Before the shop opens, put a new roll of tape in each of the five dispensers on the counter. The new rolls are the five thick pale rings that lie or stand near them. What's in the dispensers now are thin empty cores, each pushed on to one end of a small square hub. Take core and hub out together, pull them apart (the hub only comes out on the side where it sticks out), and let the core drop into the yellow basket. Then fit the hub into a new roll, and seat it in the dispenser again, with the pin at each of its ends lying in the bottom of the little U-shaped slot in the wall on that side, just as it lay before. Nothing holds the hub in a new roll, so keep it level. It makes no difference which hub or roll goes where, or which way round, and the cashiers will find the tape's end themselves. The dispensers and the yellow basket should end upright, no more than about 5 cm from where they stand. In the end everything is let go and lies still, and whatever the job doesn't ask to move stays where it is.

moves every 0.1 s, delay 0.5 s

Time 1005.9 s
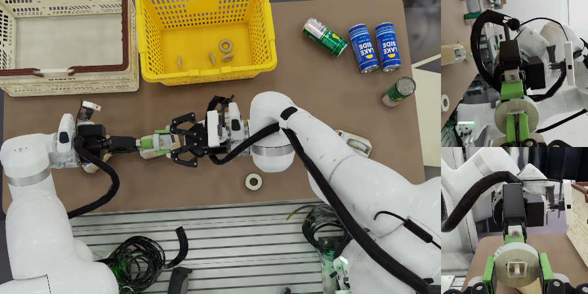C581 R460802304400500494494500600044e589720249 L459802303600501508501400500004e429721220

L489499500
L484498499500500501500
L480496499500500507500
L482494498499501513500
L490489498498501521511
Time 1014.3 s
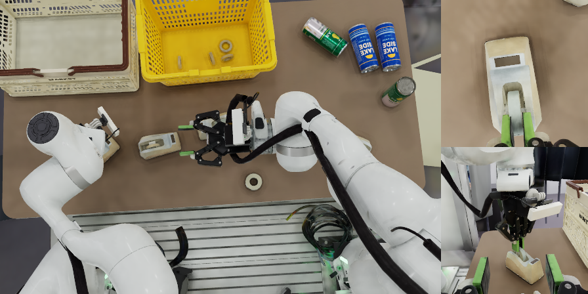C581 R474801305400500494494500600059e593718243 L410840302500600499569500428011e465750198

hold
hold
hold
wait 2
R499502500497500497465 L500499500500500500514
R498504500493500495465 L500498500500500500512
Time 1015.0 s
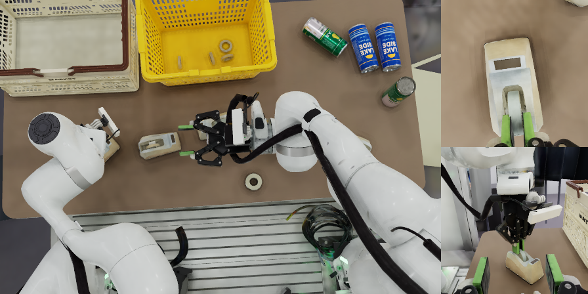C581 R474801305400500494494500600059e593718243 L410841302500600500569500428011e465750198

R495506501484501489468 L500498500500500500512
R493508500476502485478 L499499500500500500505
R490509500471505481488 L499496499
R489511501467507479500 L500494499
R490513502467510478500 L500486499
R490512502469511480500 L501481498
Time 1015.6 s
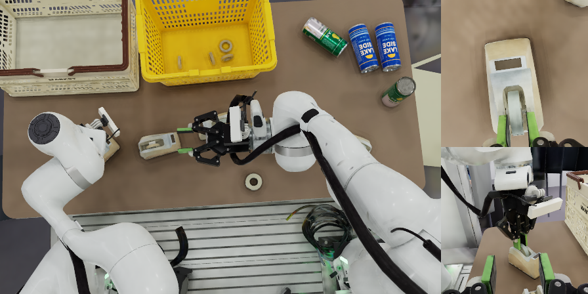C581 R473804306400507494495514599036e593718242 L410841302500600500569500428024e465750199

R493509501481508487500 L501486498
R493509501483508487500 L503487498500497496500
R498507502486508491500 L502492498500497496500
R493507500484509487500 L503485499500497493500
R495505500486508491500 L503492499500498496500
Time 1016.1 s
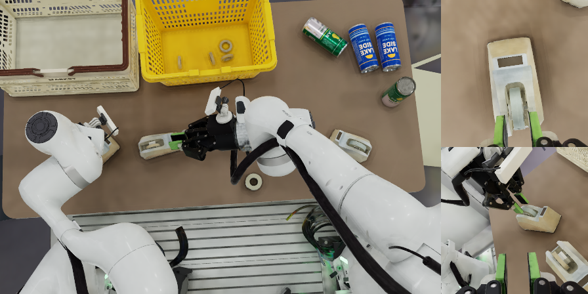C581 R469810306408539494522564574024e592718239 L409836302500600500569500428023e465750198

R495508501485510487500 L506487500500493488490
R495506501487511491500 L505494499499495490490
R495508500487511488500 L506488500499493485492
R495505500488510490500 L505493500499495491500
R495508502487512488500 L509488499498492484500
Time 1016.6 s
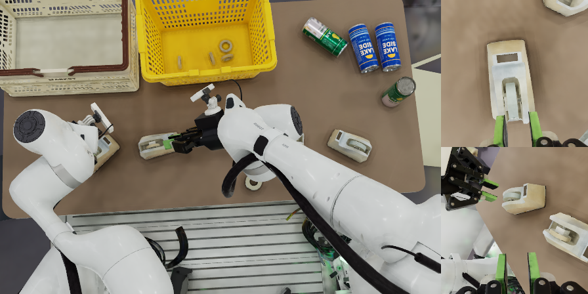C581 R466814306416555494545574550024e590718241 L411831302508600501572495431023e463748199

R494505501488513490500 L507493499498494489500
R494508500488513488500 L507487501498492482500
R495506501489513490500 L505492500498494489500
R496507502489514489500 L508488499497493483500
R496506502491514490500 L506492499497495490500
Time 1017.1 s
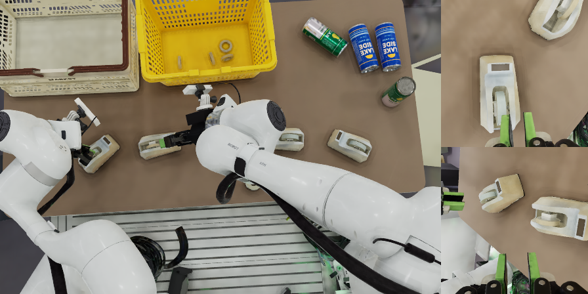C581 R464817307427568495566573519024e587719244 L414827302530595502577477441013e458741203

R494507501490516488500 L508487500496493483500
R495506501490515489500 L506492500497495489500
R495507502490516488500 L508488500495494482500
R496505503493515490500 L506492500496496489500
R494508501492518488500 L507487500495494483500
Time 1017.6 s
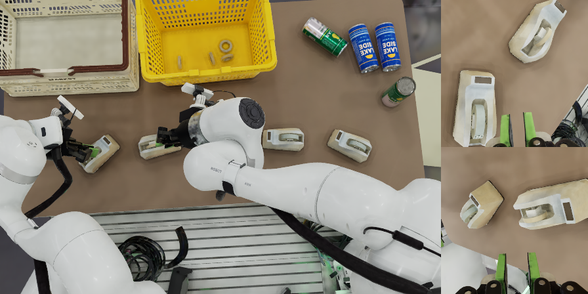C581 R461821307440580496580559487024e584721248 L418822302554584503575454452013e451734208

R495506500493516490500 L505491500496496490500
R494507502493518487500 L508488499494495482500
R496504502495516491500 L505492500495497489500
R493508501494521487500 L507488500494495482500
R492511502493531483500 L511483500490494478500
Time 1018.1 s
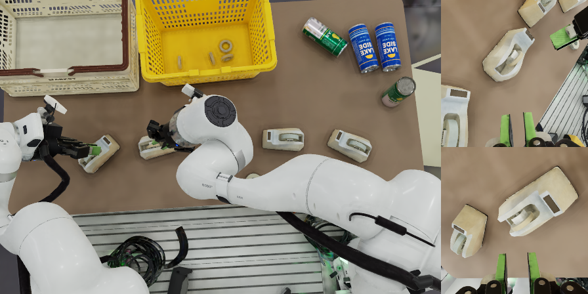C581 R459825307456590497580538453024e580724252 L421817302573568504565432465013e441727214

R489512504494535478500 L514480499488494471500
R488509503498530482500 L509482500488496473500
R492507503499525486500 L510481501488498474500
R496503502500516492500 L508486501490499480500
R497501501501508495500 L506490501493500486500
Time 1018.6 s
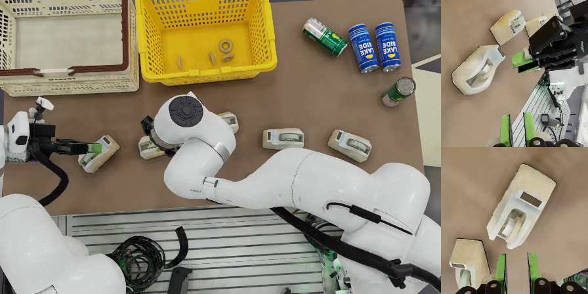C581 R457830308477597498560512421024e571729256 L426810302591541505542411480013e428722221

R499499501501503498500 L504494500496500493500e493500506
L503497500
hold
hold
L501499498
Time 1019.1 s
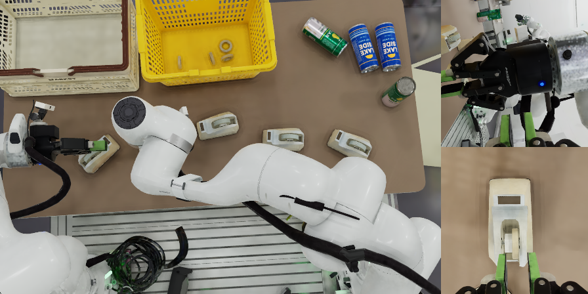C581 R453834309499600500527500404024e559738259 L430803302600502506502400499013e409718229

L501499498
hold
hold
hold
hold
R500501500
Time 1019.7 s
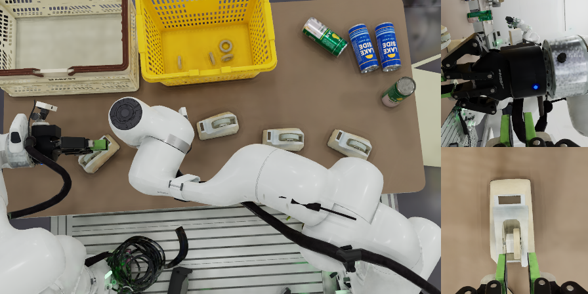C581 R453834309499600500526501404024e558739259 L431802302600500506500400500013e407718230

R499503500
R499508500
R499513500
R499515501
R499514500
R499509500
R499506500
R499503501500501500477
R499503501500501500477
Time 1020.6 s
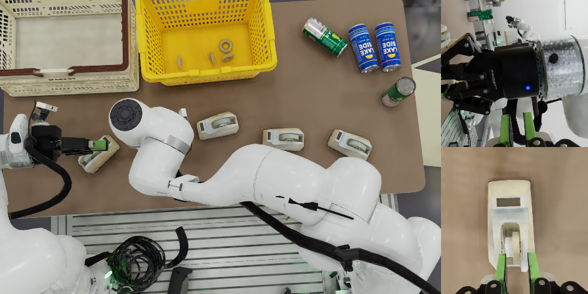C581 R453838309500600500526500403024e557739259 L431802302600500506500400500013e407718230

R499502501500500500480
R499501500500500500490
R499501500500500500494
R499501500500500500494
R500495501500500500494
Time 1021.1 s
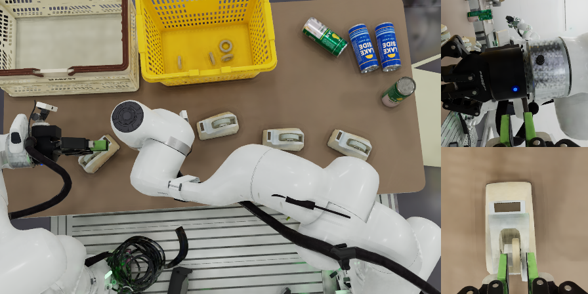C581 R453841309500600500525500403010e557740259 L431802302600500506500400500013e407718230

R500489500
R500472500
R501459499
R503448498500493500494
R505445497500486500494
R507445496499474500494
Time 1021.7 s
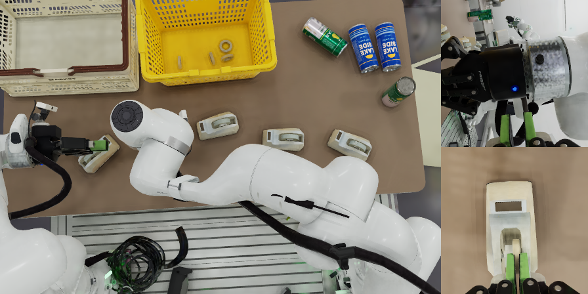C581 R452839309500600500525500403007e557739259 L431802302600500506500400500013e407718230

R510446495499463500494
R512457495499457500494 L505500501
R513467494500454500494 L510500501
R512483494500453499494 L527499502
R513492495500454500494 L540498503
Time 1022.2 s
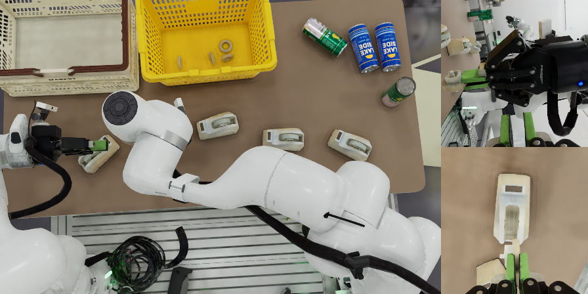C581 R454813308499600500547501412007e562735256 L431802302600500506500400500013e408718230

R511499496500463500494 L545498504
R509500497501472501494 L539499504
R505500497501484500494 L521500504
R503501499500493500494 L510501503
L501500502e505502502
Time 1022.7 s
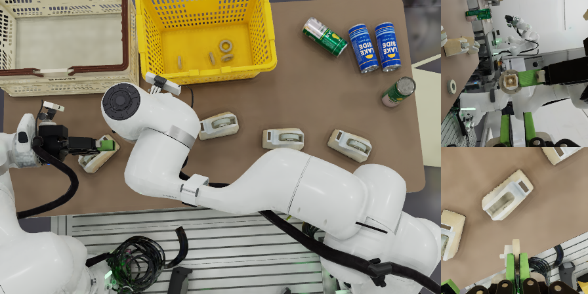C581 R459798305500600499598500478007e567730254 L440801302600500505500400500013e413718228

Le504501503
hold
hold
hold
hold
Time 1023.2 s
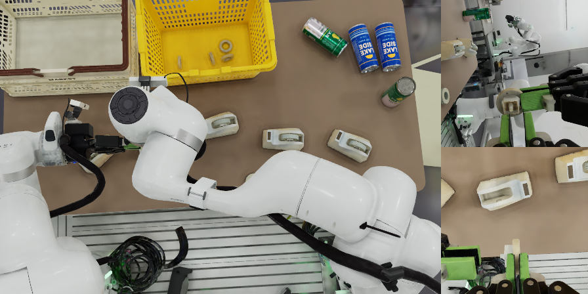C581 R462798304500600499600500506007e570728253 L451801303600500506500400500013e422720224

hold
hold
hold
hold
L502502500
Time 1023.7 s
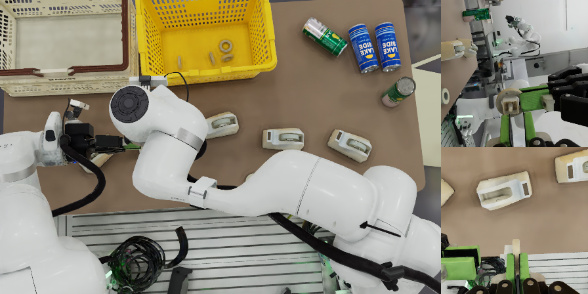C581 R462798304500600499600500506007e570728253 L451801303600500506500400500013e423720224

L503505500
L507505500
L511503501
L514501501
L514502501
L509501500
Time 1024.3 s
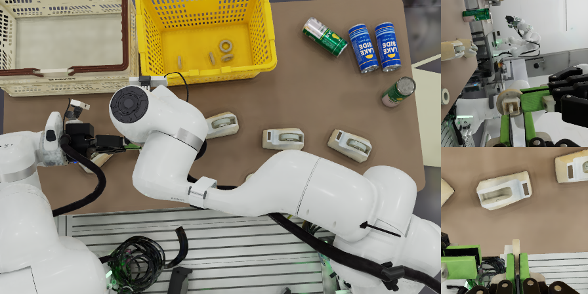C581 R462798304500600499600500506007e570728253 L452801303600500506500400500013e424720224

L505501500
L502501500500500501486
L502501500500500501486
L502500500500500500488
hold
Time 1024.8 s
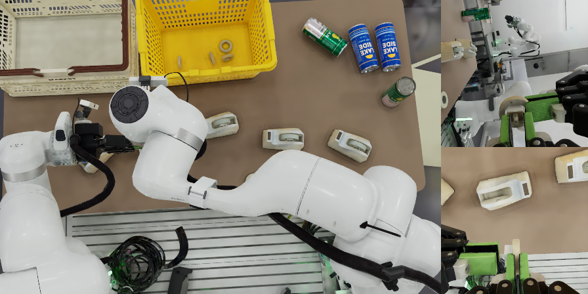C581 R462798304500600499600500506007e570728253 L458802303600500506500400500013e425720223

hold
hold
L498500500
L494500500
L484500499
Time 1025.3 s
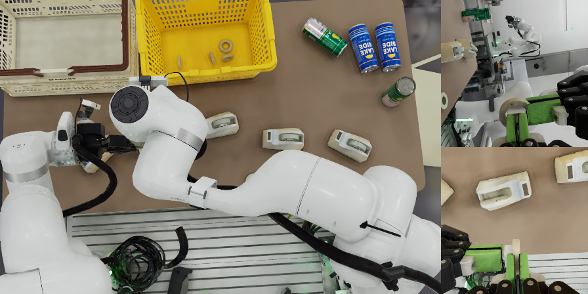C581 R462798304500600499600500506007e570728253 L458802303600500506500400500003e425720223

L476501498
R503497504501499499494 L464501498
R503493508501498500494 L459500498
R507481523503493500494 L462499498
R512472536505488501494 L469500497e482498511
R517473552507484501494 L485500497e494500506
R519483559508481502494 L494500498
